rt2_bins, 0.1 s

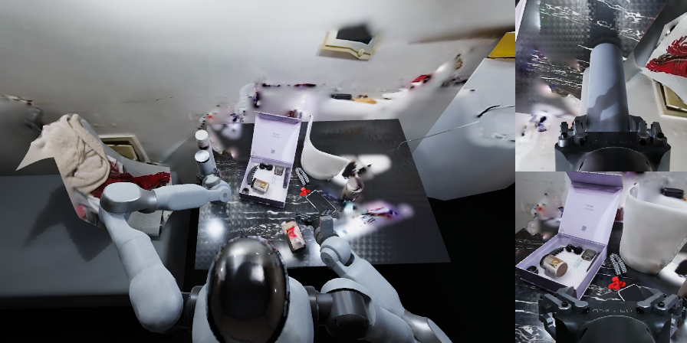R 426 -218 193, 82 13 -56, 16 -99 0, 102. L 631 235 143, 71 29 -64, -37 93 1, 63. Camera -84 -23 1309, 52 1 -85, 0 -100 -2

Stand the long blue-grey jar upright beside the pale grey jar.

0 128 128 128 128 128 128 0 129 128 127 128 128 128 200
